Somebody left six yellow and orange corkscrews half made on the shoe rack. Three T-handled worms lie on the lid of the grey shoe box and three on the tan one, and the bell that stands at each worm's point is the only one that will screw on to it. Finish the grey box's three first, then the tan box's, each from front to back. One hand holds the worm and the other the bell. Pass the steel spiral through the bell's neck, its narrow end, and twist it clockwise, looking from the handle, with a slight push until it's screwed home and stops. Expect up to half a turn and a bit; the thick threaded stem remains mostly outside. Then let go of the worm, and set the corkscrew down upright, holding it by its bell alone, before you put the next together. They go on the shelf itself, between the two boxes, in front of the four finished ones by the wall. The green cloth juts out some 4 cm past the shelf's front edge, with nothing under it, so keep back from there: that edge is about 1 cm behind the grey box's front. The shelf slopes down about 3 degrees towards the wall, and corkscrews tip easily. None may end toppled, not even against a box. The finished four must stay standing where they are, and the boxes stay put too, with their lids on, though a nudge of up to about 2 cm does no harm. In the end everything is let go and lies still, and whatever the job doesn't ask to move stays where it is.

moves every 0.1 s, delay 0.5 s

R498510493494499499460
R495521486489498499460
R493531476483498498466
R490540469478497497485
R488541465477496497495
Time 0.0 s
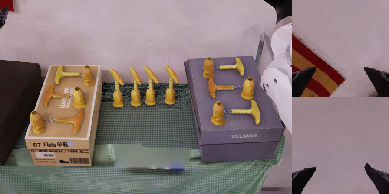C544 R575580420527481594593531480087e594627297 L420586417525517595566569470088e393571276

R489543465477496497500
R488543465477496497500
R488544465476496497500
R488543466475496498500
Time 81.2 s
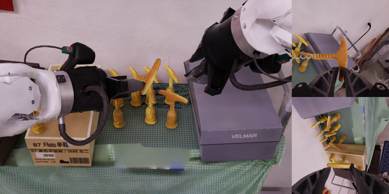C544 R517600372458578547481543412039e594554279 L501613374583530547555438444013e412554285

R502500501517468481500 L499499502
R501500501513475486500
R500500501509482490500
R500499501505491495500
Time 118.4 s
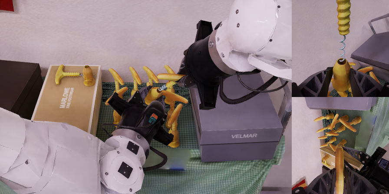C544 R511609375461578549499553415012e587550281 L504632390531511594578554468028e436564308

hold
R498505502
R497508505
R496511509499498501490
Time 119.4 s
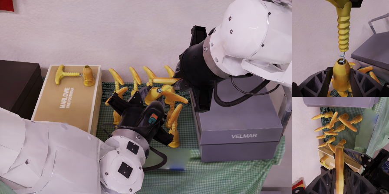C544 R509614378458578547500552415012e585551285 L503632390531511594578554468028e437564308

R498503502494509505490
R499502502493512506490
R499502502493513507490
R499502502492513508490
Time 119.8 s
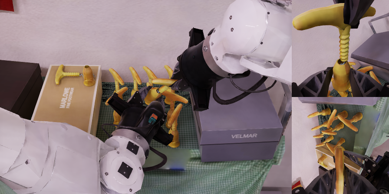C544 R509617380456578545501550413012e584553288 L503632390531511594578554468028e437564308

R500502502492514508490
R500501501493514507490
R500501501493514507490
R500501501493514507490
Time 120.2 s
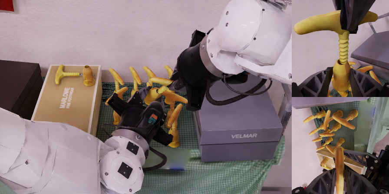C544 R508618381457579544485542411012e584554290 L503632390531511594578554468028e437564308

R501501501493514507490
R501501501492516509490
R501501501491519510490
R501500500491519510490
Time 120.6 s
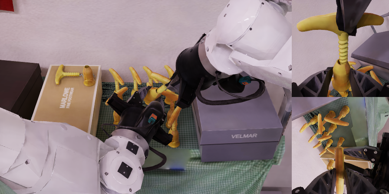C544 R508618381457578545459527413012e585556290 L503632390531511594578554468028e436564308

R501500500491519510490
R501500500491520510490
R501500500491520510490
R501500500491519511490
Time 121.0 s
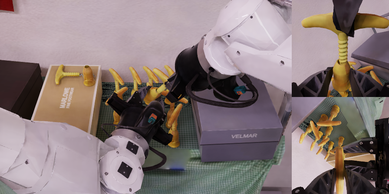C544 R508617381458578546436510424012e586558291 L503632390531511594578554468028e436564308

R501501500491519511490
R501501500491519511490e496494497
R501501500491519511490
R501501501492516509490
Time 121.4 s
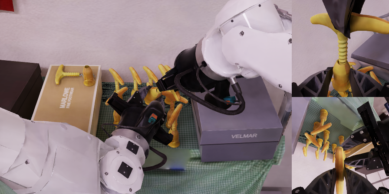C544 R509617382460578548416489447012e587558291 L503632390531511594578554468028e436564308

R501501501493513508490
R500501501496508505490
hold
hold
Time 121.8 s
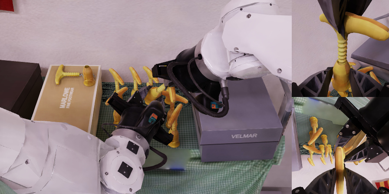C544 R509617382460578549409470473013e586556290 L503632390531511594578554468028e436564308

hold
hold
R501500501500500500522
R501500500500500500522
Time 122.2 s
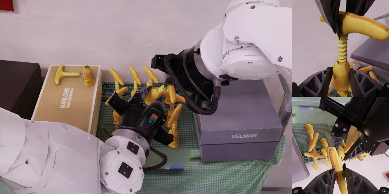C544 R509617382460578549409460489014e585556290 L504632390531511594578554468028e437564308

R501500500500500500516
hold
hold
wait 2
R503494496 L496507502498499498490
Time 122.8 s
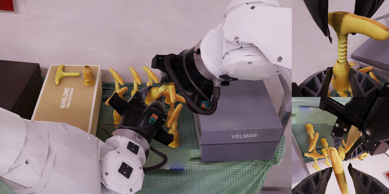C544 R509618382460578549409460490034e585556290 L504631390532511594578554468028e436564308

R505488493 L494514505497499497490
R509479489 L489532503487495488490
R512474484 L486547500477491479490
R513470483 L486553498474490475490
R513471483 L486554499474489475490
R510476487 L489552504481492482490
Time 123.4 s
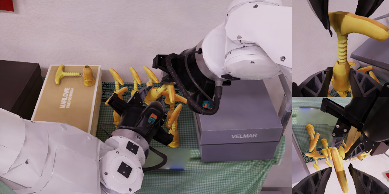C544 R510616380460578549409460490034e587555288 L503634391531512594579552467028e434567309

R507482491 L495548509489495489490
R503491495 L498542509494497495490
R500496498 L502534509
L503521504
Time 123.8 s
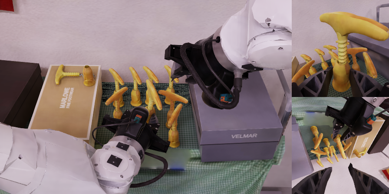C544 R516605373460578548409460490034e591553281 L498654390527537589594511467028e428577311

L502513500
L501508499
L500507499
L500504500
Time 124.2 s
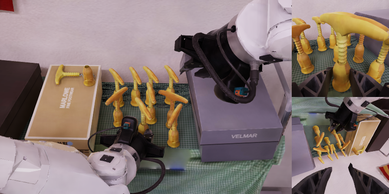C544 R518601371460578549409460490034e593552278 L497670394526543586596498471028e426588314

L500502500
hold
hold
hold
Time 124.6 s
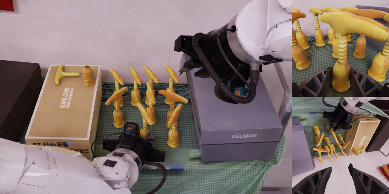C544 R518601371460578549409460490034e593552278 L497674395527543586596498471028e428591315

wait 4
L500500500500500500514
L500500500500500500513
L500500500500500500510
hold
hold
hold
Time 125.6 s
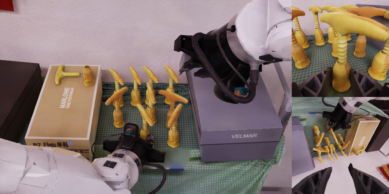C544 R518601371460578549409460490034e593552277 L497674395527543586596498471029e428591315

hold
L498497492
L496493485
L492486475
L489481468
L484471478499498499500
L480461491499497498500
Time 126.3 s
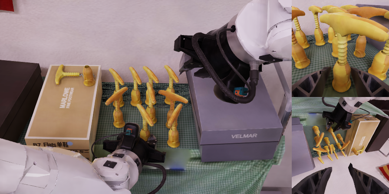C544 R518601371460578549409460490034e593552277 L497674394527543586596498471039e427591315

L476451514499495497500
L476448528498493496500
L468452538497491497500
L461462540494490499500
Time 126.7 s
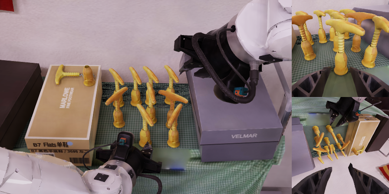C544 R518601371460578549409460490034e593552277 L494669384527544586596498471039e422585311

L452475540492489501500
L449484538490489502500
L446493535488488502500
L447496535489488503500
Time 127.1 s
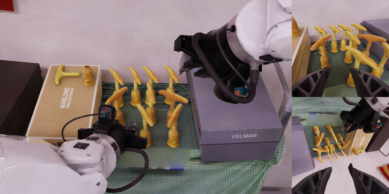C544 R518601371460578549409460490034e593552277 L483651391521549585598494480039e413577303

L449500533489489504500
L451503531488490504500
L461503525491491503500
L471502519494493502500
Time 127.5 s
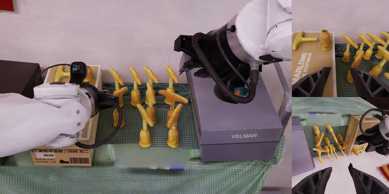C544 R518601371460578549409460490034e593552277 L465646404508562578600496494039e412574301

L487502509496497501500
L496500504
hold
hold
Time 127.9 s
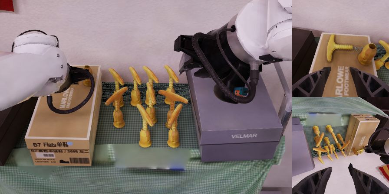C544 R518601371460578549409460490034e593552277 L443646418491575566599502511039e418575306

hold
L500504503
L499508506
L498514510
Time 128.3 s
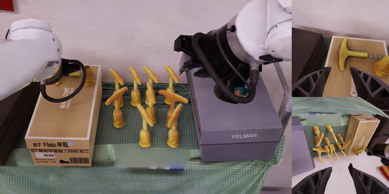C544 R518601371460578549409460490034e593552277 L439647420489577563599504513039e421577308

L497518513
L497517511
L498513508
L499506505
L499502502
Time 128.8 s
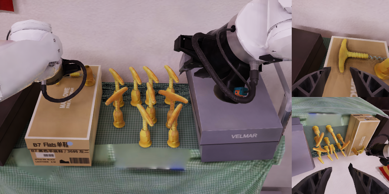C544 R518601371460578549409460490034e593552277 L439649422489577563599503513039e423578310

L499500500
L500500500
hold
L499500500500500500460
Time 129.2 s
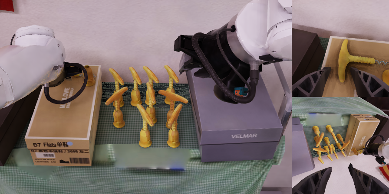C544 R518601371460578549409460490034e593552277 L439655426489577562599503513039e426583313

L499500500500500500460
L499500500500500500475
L499500500500500500487
L500500500500500500487
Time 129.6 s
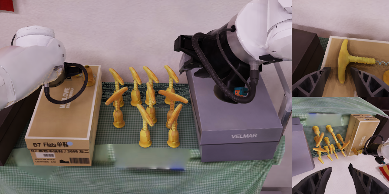C544 R518601371460578549409460490034e593552277 L439655427489577562599503513039e426583313

L500500500500500500487
R501500500503494496500 L500489502
R501500500506488492500 L501477504
R500500501510480488500 L505458508503502502490
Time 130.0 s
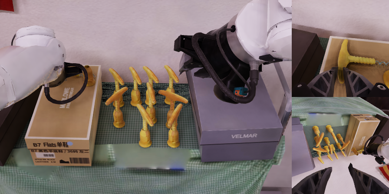C544 R518601371460578549409460490034e593552278 L438655427489577563599503513014e427583313

R500500502513473485500 L510446508504504503490
R501500502514470484500 L523449497512513511490
R501499502514469483500 L533457486520522519490
R500499501514470483500 L539474473519526522490
R500499501515470483500e500502502 L536477473519525522490
R501500501512475486500e496490495 L536482472519525522490
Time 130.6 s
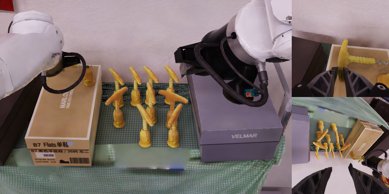C544 R518601371461578548411482458034e595555279 L439642428489576564599506510014e426578310

R504502501509480487500 L536483473520525522490
R504502501504491494500 L536486472519525522490
R503501501 L536486472519524522490
R502500501e494489493 L534487472519524522490
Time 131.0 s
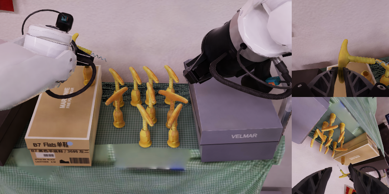C544 R517600372459578547436512424034e597560282 L453627421495550587591538483014e420567302

Re493486492 L535488472519525522490
R503501501 L535488473520524522490
R503501501 L535487474520524522490
L535488474519524523490
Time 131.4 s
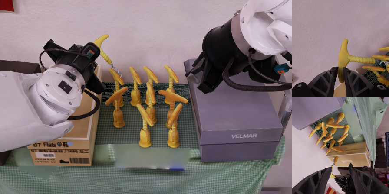C544 R518601371459579546453525415034e596557281 L468620410518522596564572472014e418561297

Re493489494 L534487474520524523490
Re492488493 L535486474520524522490
R502500501 L534486475520524522490
L534485476521524522490
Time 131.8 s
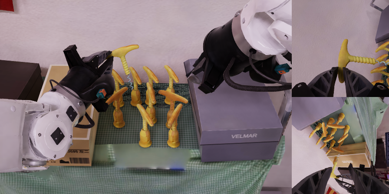C544 R518601372459579546453525415034e594554279 L483614399549504587526595481014e420556295

L533485477521523522490
L527488481516519518490
Re493490494 L521490485513515514490e511493497
Re493491495 L511494493507507507490e503497498
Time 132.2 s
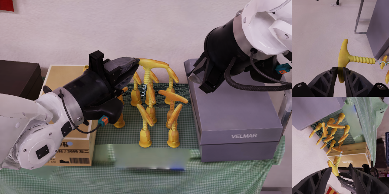C544 R518601372459579546453525416034e593553278 L496610388574501568495600504014e426552294

R502500501 L504495499
L502498500
L502499500
L502499500
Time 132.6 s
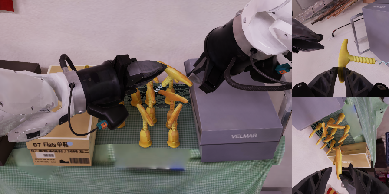C544 R518601372459579546453525415034e593552278 L508605379590510543473590535014e433548293

L501499500
hold
hold
hold
R497505502
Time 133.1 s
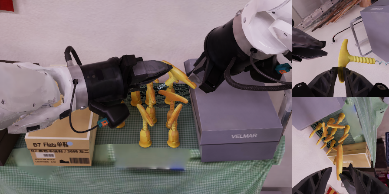C544 R518601372459579546453525416034e591550277 L510604378591511540472587539014e434548292

R495510505500500501500
R492517508500500502500
R490520510501501502500
R490518508500500502500
R491515505
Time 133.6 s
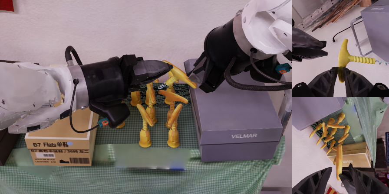C544 R518601372459579546453525416034e591550277 L510604378591511540472587539014e434548292

R496507503
R498502500
hold
hold
